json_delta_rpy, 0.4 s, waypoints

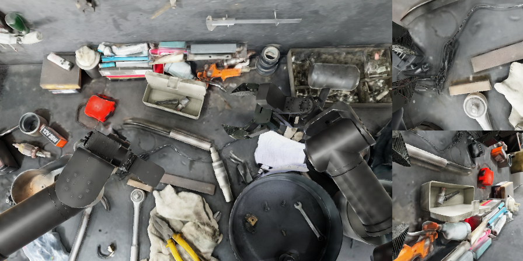R 490 -35 82, 25 75 -62, 95 -32 0, 87. L 376 260 51, 9 14 -99, -86 51 -1, 36. Camera 231 50 990, 22 -1 -98, -4 -100 0

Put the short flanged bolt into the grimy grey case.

{"right": {"position": {"x": 0.2, "y": -0.2, "z": 0.1}, "rotation": {"roll": -0.1, "pitch": -0.1, "yaw": 0.0}}, "left": {"position": {"x": -5.5, "y": -2.8, "z": -36.2}, "rotation": {"roll": 0.7, "pitch": -0.2, "yaw": 0.9}, "grip": 0.34}}
